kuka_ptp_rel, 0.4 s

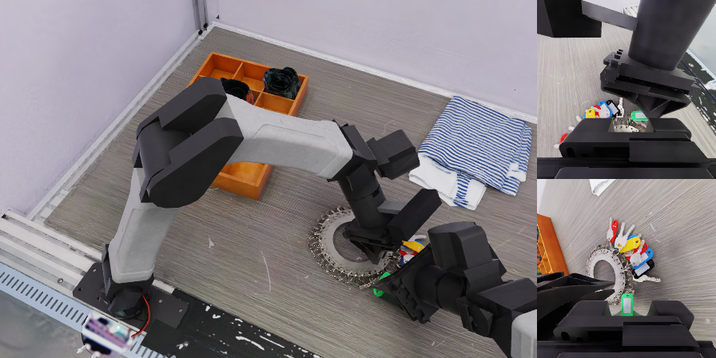R joints 41 69 32 -20 -2 69, 176 -88 46, 39 39 -84, -34 -78 -52, 18. L joints -47 115 82 -36 39 57, 237 -64 41, -27 -63 -73, -93 37 2, 14. Camera -126 -3 719, 53 22 -82, 40 -92 1

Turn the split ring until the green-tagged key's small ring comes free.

R: PTP_REL {A1 -0.01, A2 -0.15, A3 0.83, A4 -0.99, A5 -0.01, A6 -0.01}
R: GRIP(0.0)
L: PTP_REL {A1 -0.71, A2 0.95, A3 -0.58, A4 2.06, A5 -0.38, A6 -1.16}
L: GRIP(14.4)
